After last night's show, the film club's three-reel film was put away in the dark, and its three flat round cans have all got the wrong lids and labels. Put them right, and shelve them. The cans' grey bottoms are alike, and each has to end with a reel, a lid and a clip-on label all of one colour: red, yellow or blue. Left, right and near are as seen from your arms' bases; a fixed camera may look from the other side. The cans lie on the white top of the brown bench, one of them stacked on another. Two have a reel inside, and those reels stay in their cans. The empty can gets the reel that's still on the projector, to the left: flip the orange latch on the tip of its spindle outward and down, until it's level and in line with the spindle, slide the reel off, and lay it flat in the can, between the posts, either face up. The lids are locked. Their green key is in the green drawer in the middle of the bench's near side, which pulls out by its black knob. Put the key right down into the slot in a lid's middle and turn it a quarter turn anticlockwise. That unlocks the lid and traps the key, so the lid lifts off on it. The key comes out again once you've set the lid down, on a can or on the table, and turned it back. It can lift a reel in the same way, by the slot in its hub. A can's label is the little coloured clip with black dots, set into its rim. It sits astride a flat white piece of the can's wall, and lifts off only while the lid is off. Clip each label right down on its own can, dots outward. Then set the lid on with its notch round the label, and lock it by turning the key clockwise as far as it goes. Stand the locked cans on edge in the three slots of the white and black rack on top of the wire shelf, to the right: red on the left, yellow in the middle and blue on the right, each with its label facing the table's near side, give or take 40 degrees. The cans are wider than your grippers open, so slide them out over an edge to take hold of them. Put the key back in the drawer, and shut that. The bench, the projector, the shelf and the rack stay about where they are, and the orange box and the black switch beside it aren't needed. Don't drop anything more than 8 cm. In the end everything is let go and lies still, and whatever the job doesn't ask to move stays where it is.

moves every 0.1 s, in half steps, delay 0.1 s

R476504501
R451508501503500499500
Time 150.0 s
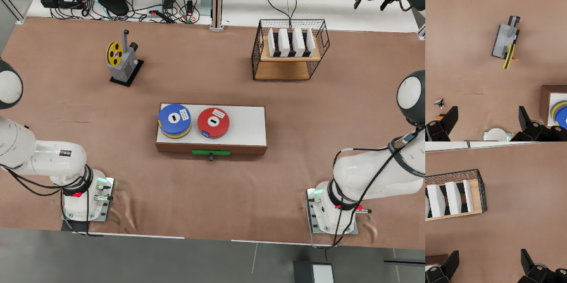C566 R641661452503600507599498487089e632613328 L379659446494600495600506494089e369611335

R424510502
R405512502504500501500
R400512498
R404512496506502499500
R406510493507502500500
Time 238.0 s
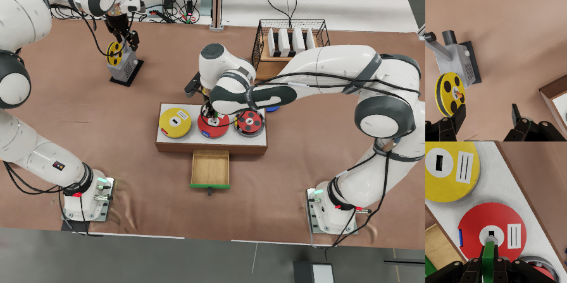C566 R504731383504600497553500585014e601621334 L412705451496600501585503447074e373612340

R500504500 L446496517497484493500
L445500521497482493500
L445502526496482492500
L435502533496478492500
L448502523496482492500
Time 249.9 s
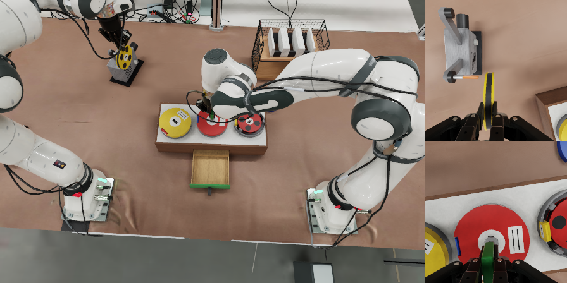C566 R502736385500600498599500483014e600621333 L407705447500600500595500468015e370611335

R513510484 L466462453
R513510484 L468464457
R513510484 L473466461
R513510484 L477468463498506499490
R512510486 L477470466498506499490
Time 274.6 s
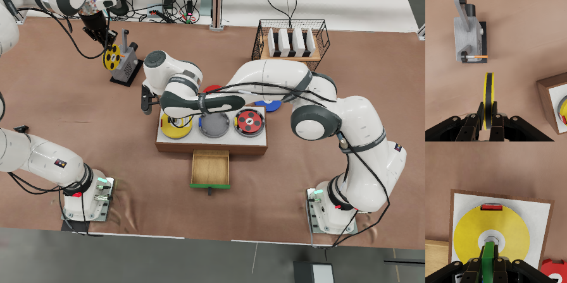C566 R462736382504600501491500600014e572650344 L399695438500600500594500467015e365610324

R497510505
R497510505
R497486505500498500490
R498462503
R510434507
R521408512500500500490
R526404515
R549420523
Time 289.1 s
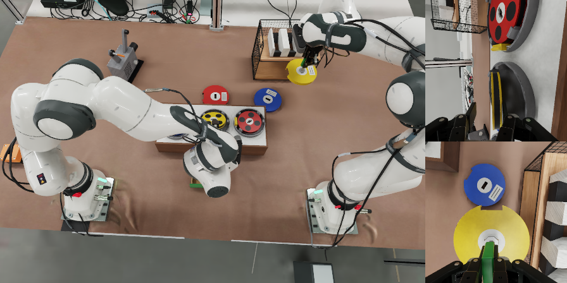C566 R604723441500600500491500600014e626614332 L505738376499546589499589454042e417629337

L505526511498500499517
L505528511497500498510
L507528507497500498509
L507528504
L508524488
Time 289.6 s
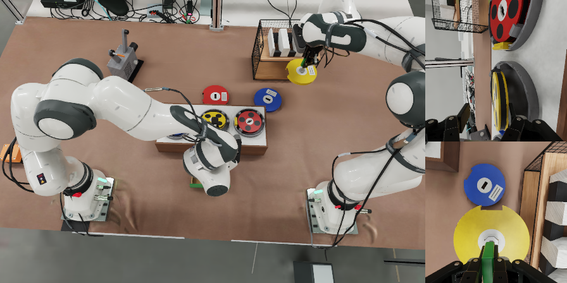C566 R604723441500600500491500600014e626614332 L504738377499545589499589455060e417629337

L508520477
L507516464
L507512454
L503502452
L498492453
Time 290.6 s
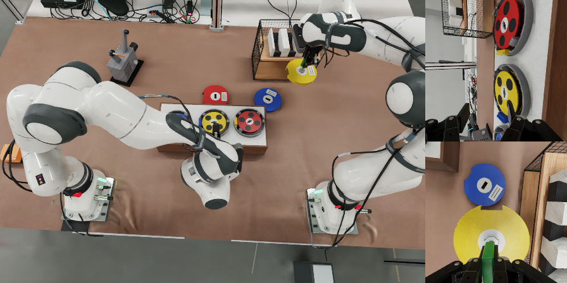C566 R604723442500600500491500600014e626615332 L506730366503544590500590456060e415627333

L493510493491494506500
L492516494491494506500
L493516496493494507500
L498512496494496506500
L501510498495498504500
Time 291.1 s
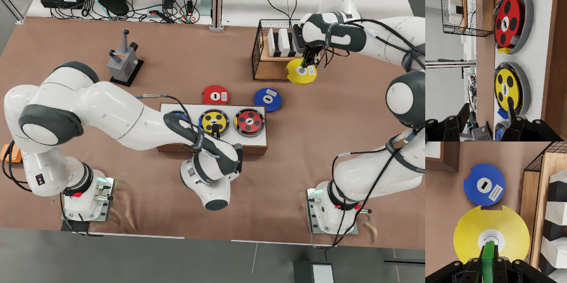C566 R604723442500600500491500600014e626615332 L505730365501545589500589455060e414626332

L506508499
L504508501
L504508501
L504510501
L504510498
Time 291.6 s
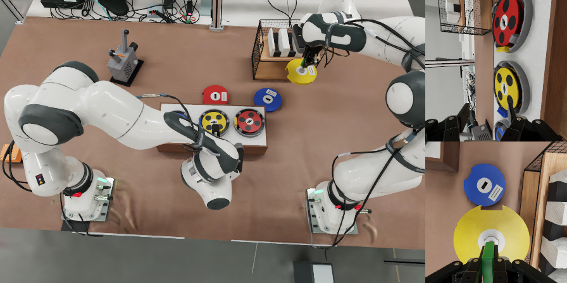C566 R604723442500600500491500600014e626615332 L505730365500547588499588453060e415626332

L504508498
L504504498
hold
hold
hold
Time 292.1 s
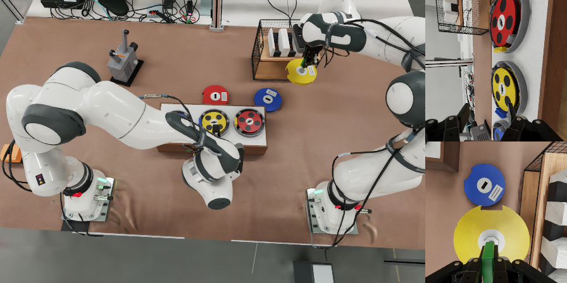C566 R604723442500600500491500600014e626615332 L505731365499547588499588453060e415627332

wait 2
L500484500
L500470500
L500446500
L497422501
L492430502501522542500
L487444501502544583500
L482464502503558608500
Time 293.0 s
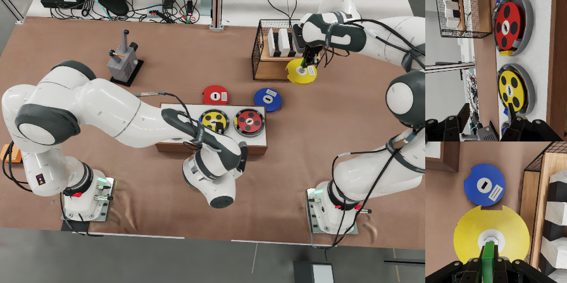C566 R604723442500600500491500600014e626615332 L508724364500548588487587452060e413625332

L480482501503544586500
L476488503504548592500
L476490503504556606500
L474488502504562618500
L476486503503548589500
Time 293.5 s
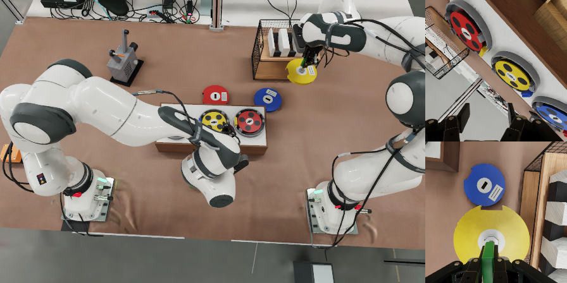C566 R604723442500600500491500600014e626615332 L508722364500548588422555469060e411624332

L468492512488532554495
L458498523473520530495
L453500534462514518491
L448496542456512512500
L445494543455512511492
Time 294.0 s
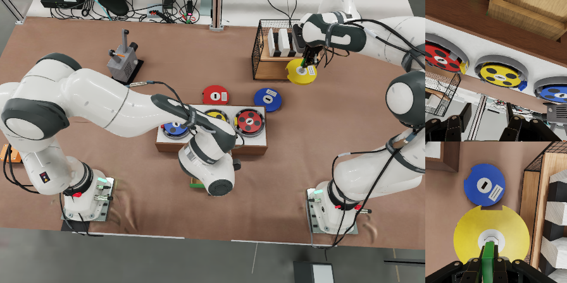C566 R604723442500600500491500600014e626615332 L507726366499562578404522481054e406621334

L444498537456512509500
L443502532457514507492
L444506530457514507495
L444510530457514507491
L445510533457512507495
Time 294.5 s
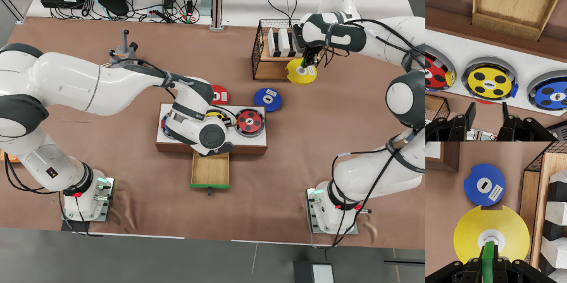C566 R604723442500600500491500600014e626615332 L501728373500585552402510484043e394616333

L447510532456512505491
L450512532456514505495
L452514533456514502492
L453518531456514502500
L456528526460512502493
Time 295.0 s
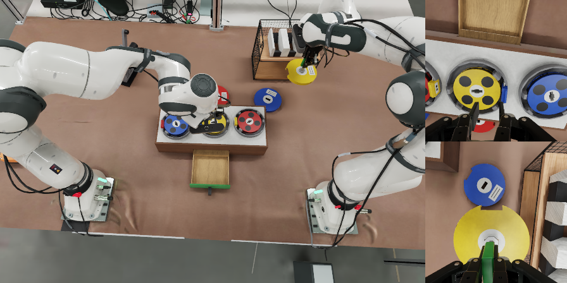C566 R604723442500600500491500600014e626615332 L495731379500598521400501491032e390615335

L464534522467510502500
L473538511473508501500
L483542501480506501500
L492540494487502501500
L497534493494500501500
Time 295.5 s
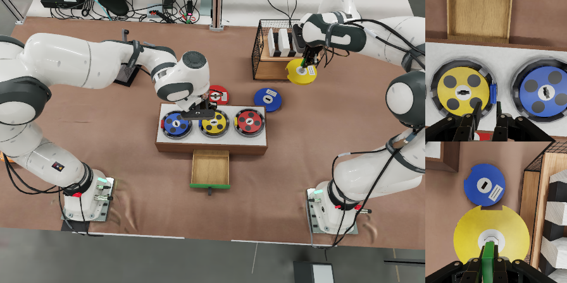C566 R604723442500600500491500600014e626615332 L490736384500600503400500497027e389615339

L500530493
L498526496
L495526497
L494528498
L493524500
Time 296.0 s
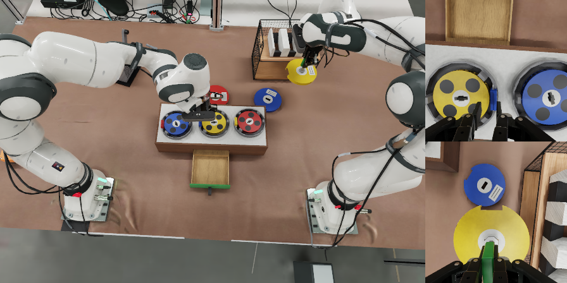C566 R604723441500600500491500600014e626615332 L490740383501600500400501497027e391616342

L493520500
L490516501
L489512502
L489510502
L489510502
L491510503
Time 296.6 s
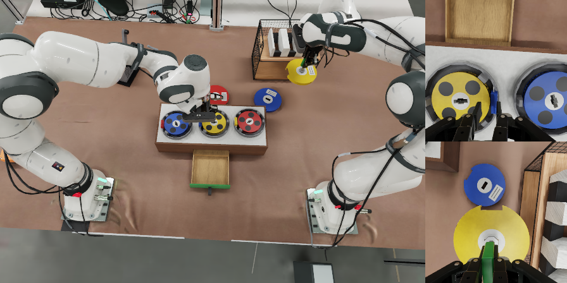C566 R604723441500600500491500600014e626615332 L491742382501600499400501497027e391617343

L492508502
L494504501
hold
hold
hold
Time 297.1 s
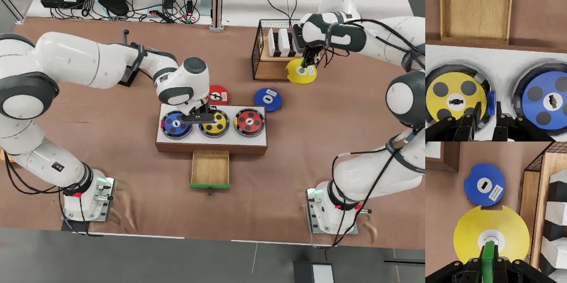C566 R604723441500600500491500600014e626615332 L489743383500600501400500497027e391617343

hold
L498504499
L495510497
L494514494500498500500
L494514494
L496516495
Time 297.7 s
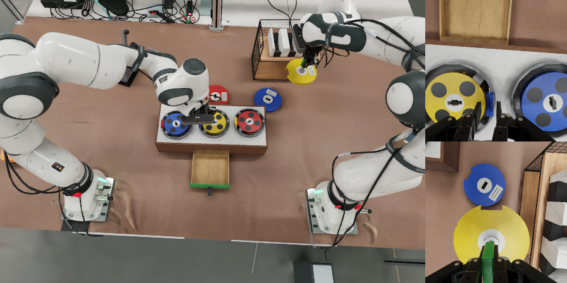C566 R604723441500600500491500600014e626615332 L489744382500600501400500497027e391617343

L498518499
L500520500
L503516499
L504512498
L504508498
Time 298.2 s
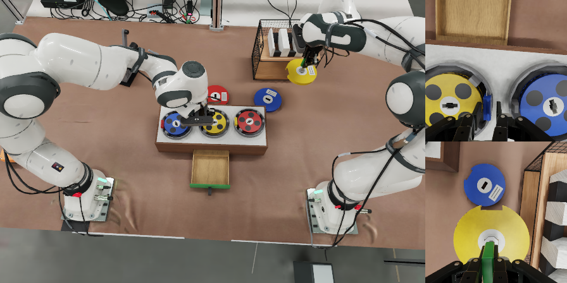C566 R604723441500600500491500600014e626615332 L488746382500600501400500496027e392617344

L504506498
L503504499
L503504499
L503504499
hold
hold
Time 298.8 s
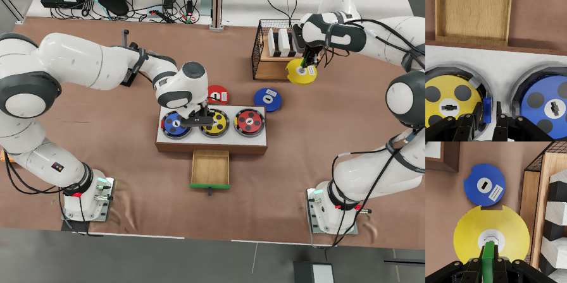C566 R604723441500600500491500600014e626615332 L488747382500600501400500496027e392617344

hold
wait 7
L502498501497500501474
L502498501499500502474
L500500500499500502474
L497500501499500502489
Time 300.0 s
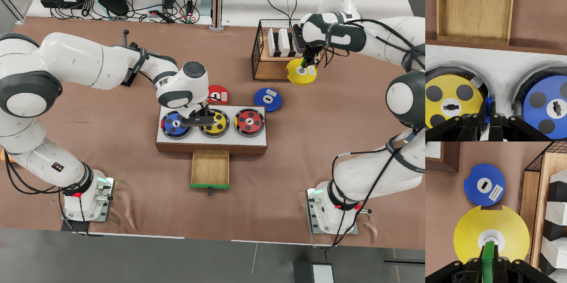C566 R604723441500600500491500600014e626615332 L489747382500600501400500496011e392618345

L496500499499500502490
L496500499499500502490
L496500499
L496500499
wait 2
L497476501
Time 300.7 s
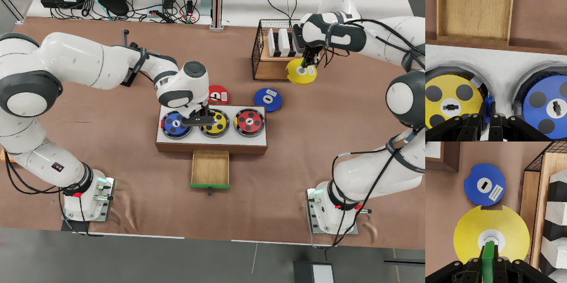C566 R604723441500600500491500600014e626615332 L489747382500600500400500496011e392618345

L498454499
L498422503
L497394505
L492406531501506496490
L484430557501510496490
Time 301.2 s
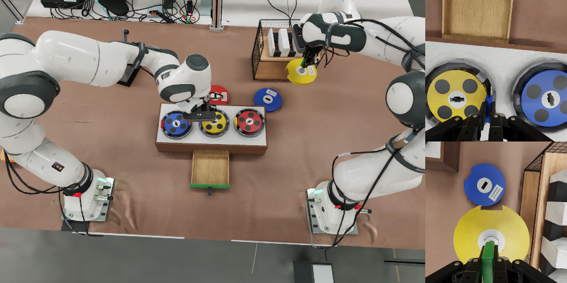C566 R604723441500600500491500600014e626615332 L490740384498600500400498495011e391617344

L478458572499512497490
L478488579498512496490
L483506583495512497490
L493514568495512497490
L505534544495510497490
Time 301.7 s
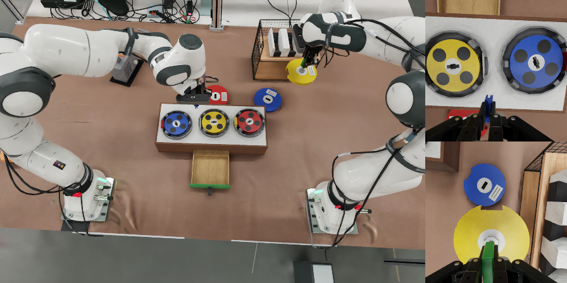C566 R604723441500600500491500600014e626615332 L485734399498600502400498500011e389617344

L511546524498508496490
L515544510499508497490
L517540504502508497490
L516532506503506495490
L516526506503504495490
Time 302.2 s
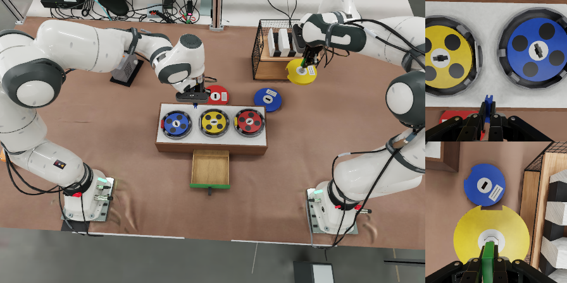C566 R604723441500600500491500600014e626615332 L484742403497600498400497503011e391620351

L514522504503502495490
L512514503503502495490
L512514503505502496490
L512514503506502494490
L513516502506502494490
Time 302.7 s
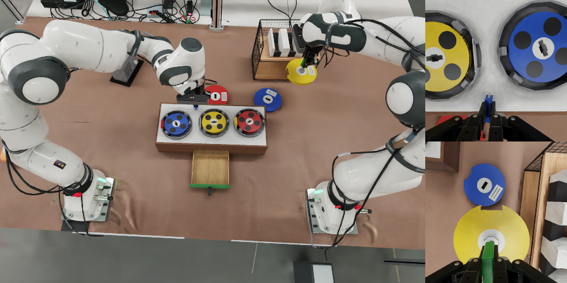C566 R604723441500600500491500600014e626615332 L484746404497600498400497504011e392621354

L512516501505500496490
L510512499505500496490
L510508499503500495490
L510506499503500495490
L510506499503500495490
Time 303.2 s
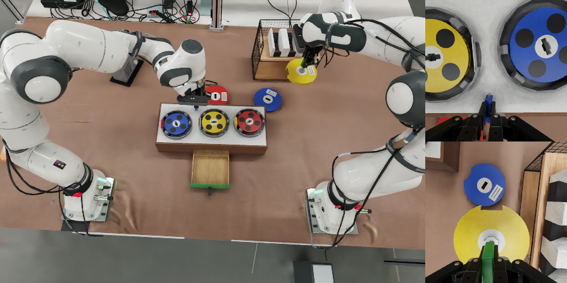C566 R604723441500600500491500600014e626615332 L484748404497600498400497504011e393622355

L510506499503500495490
L510506499503500495490
L508506498
L503506495
L501506496
L499504494
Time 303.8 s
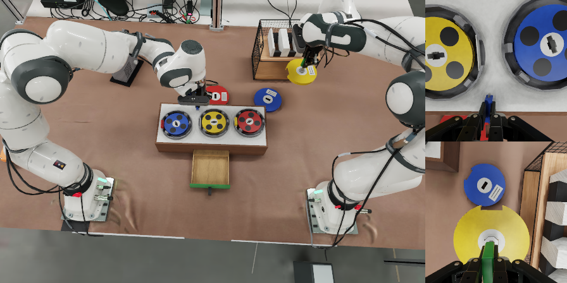C566 R604723441500600500491500600014e626615332 L486748404499600500400499504011e393622355

L496504495
L496504495500500500515
L496504495500500500515
L496504495500500500515
L496504495500500500506
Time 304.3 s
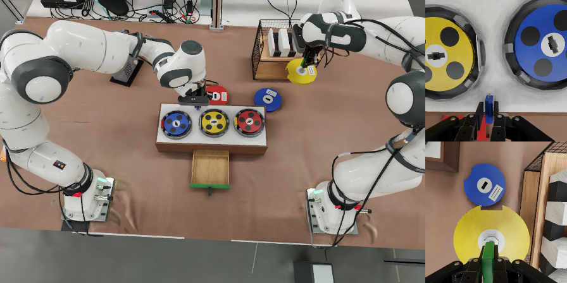C566 R604723441500600500491500600014e626615332 L486749404500600500400500504023e393622355

hold
L499494502
L501492503
L501492503
L501492503
L501492503
L501492503
L499466504
L501442506
L512408496
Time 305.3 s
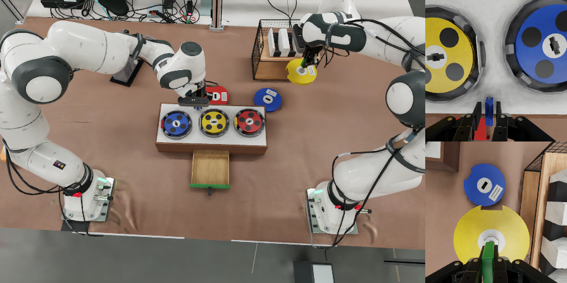C566 R604723441500600500491500600014e626615332 L486748404500600500400500504026e393622354

L523386484
L546408463
L565442449
L577478438493498500500
L563502448490498501500
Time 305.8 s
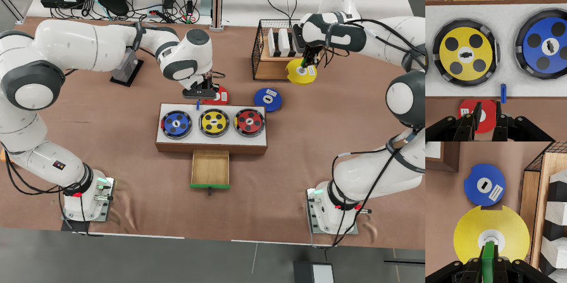C566 R604723441500600500491500600014e626615332 L494732403500600504400500504026e393620350

L569514454491498503500
L574518460491498503500
L586516461492498502500
L573516469493498503500
L574516468493500503500
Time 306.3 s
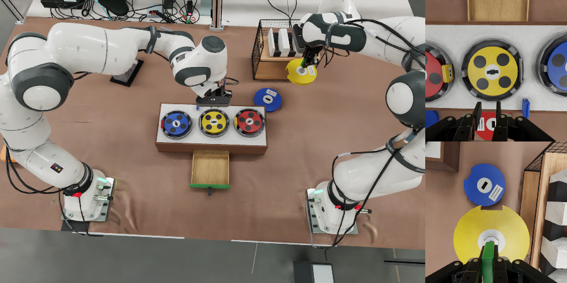C566 R604723441500600500491500600014e626615332 L506731394501600503400501503026e398622351

L578514465492500504500
L588512462492500504500
L573512469493500503500
L567524472495498504500
L555534479495498504500
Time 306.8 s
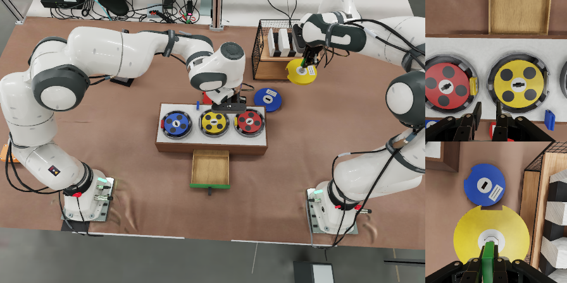C566 R604723441500600500491500600014e626615332 L520731387501600503400501502026e406628354

L548540482495498504500
L540538486495500504500
L527538492495500504500
L517536497495500504500
L509534501495500504500
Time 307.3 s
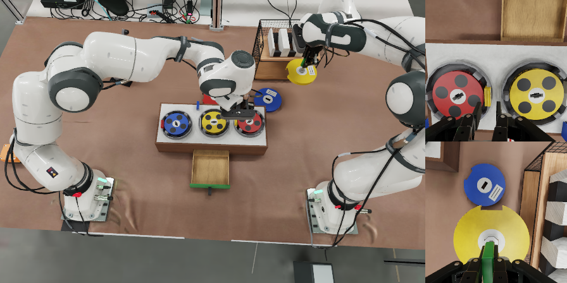C566 R604723441500600500491500600014e626615332 L527736383501600502400501501026e412633356

L506532502
L506532502
L507532500
L510532499
L511528498
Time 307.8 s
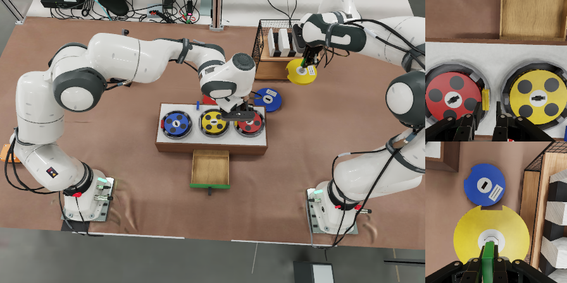C566 R604723441500600500491500600014e626615332 L526740384500600501400500501026e413635357

L513522499
L513518499
L512514501
L512512501
L512512501
L510512499
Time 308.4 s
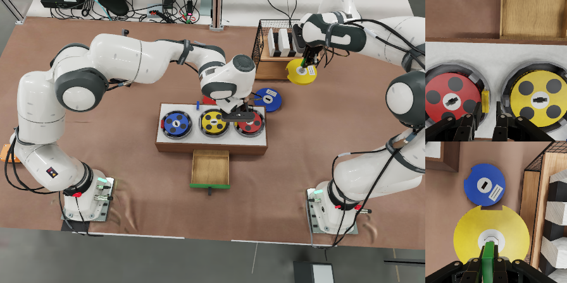C566 R604723441500600500491500600014e626615332 L526742384500600501400500501026e414636358

L508510498
L506506499
hold
hold
L498496499
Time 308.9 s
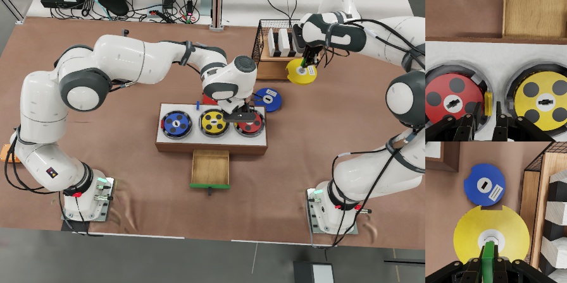C566 R604723441500600500491500600014e626615332 L528744384500600500400500501026e415637359

L497496498
L497498498
L497498498
L497498498
L496498499
L496498499
L496498499
L496498499
L496498499
L494498501
L494498501
L494498501
L494498501
L494498501
L496504499
L498510499
L499514497
L502520497
L502524497
L504524498
L506522499
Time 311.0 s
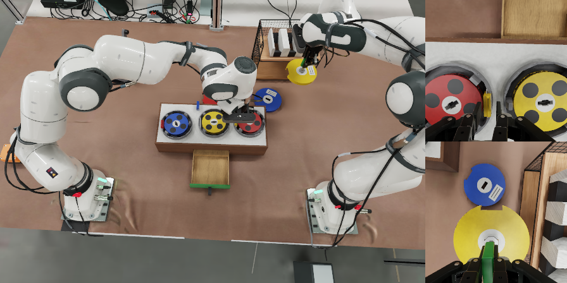C566 R604723441500600500491500600014e626615332 L527744383499600500400499502026e415637359

L509518501
L512516501
L512516501
L512516501
L511514502
L509512501
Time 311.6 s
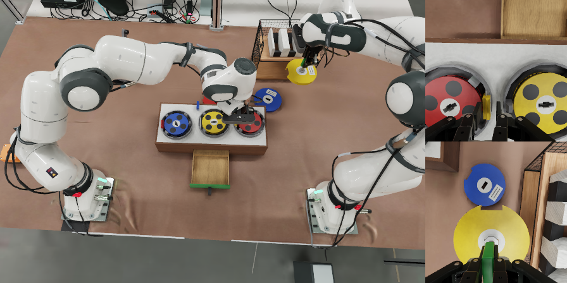C566 R604723441500600500491500600014e626615332 L527746383499600500400499502026e415638359

L506506502
L504500501
L504496501
L503496499
L503496499502498501474
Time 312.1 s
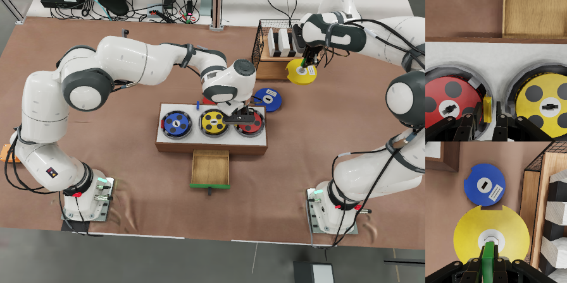C566 R604723441500600500491500600014e626615332 L528747383500600500400500502026e416639359

L503496499502498501474
L502498501500498500475
L499498502500500500489
L499498502499500502490
L499498502499500502490
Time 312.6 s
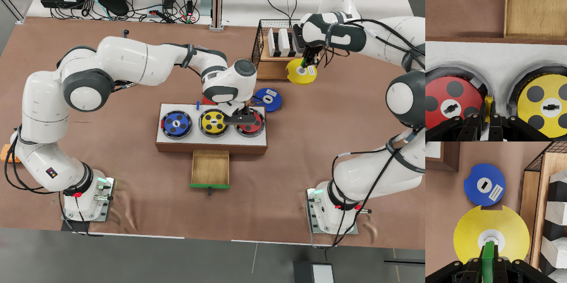C566 R604723441500600500491500600014e626615332 L528747383500600500400500501011e416639359

hold
hold
hold
hold
L499478497
L499456497
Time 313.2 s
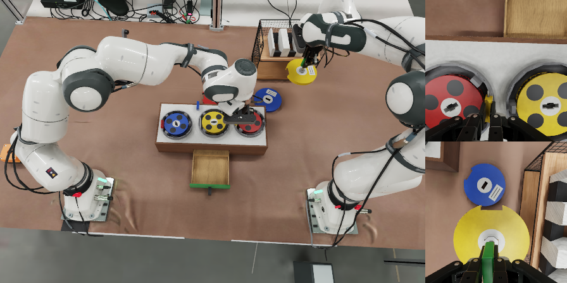C566 R604723441500600500491500600014e626615332 L528747384499600501400499501011e416638359

L495426497
L487404494
L453418491
L420442487497500498490
L395468485496498499490
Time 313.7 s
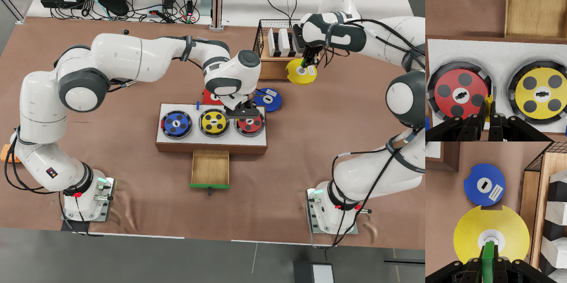C566 R604723441500600500491500600014e626615332 L529736385499600502400499499011e414636357

L374488484
L370496483
L371498481499500497490
L369496480
L369496480501498496490
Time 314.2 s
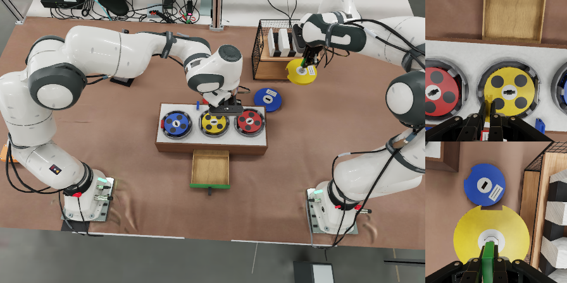C566 R604723441500600500491500600014e626615332 L512734385498600500400498498011e403626353

L372496482
L399496486
L414510488
L428520488
L438528488
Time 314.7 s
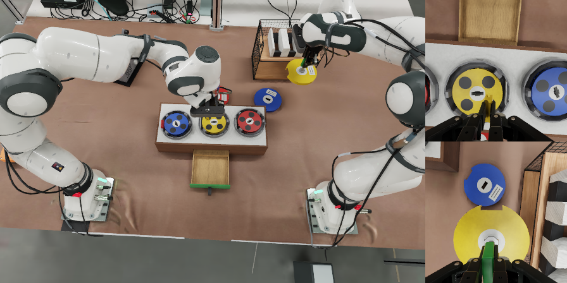C566 R604723441500600500491500600014e626615332 L496734383498600500400498497011e393618345

L447524489501498496490
L459522492
L468520493
L474518495
L476518496
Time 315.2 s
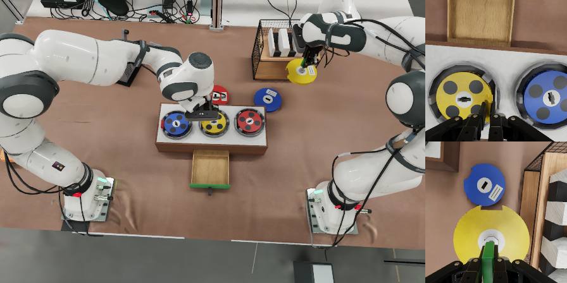C566 R604723441500600500491500600014e626615332 L492739382498600500400498496011e392617344

L479518498
L480520501
L482522502
L482518502
L483516503
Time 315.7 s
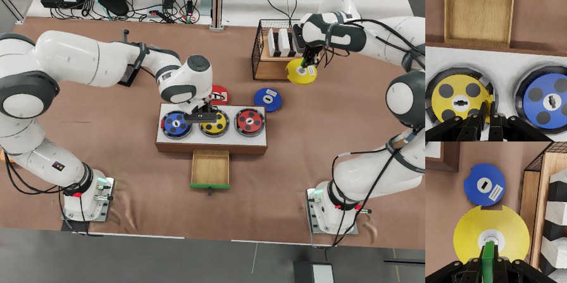C566 R604723441500600500491500600014e626615332 L491741382498600499400498496011e392617344

L486512503
L486510503
L488510504
L486510503
L486508503
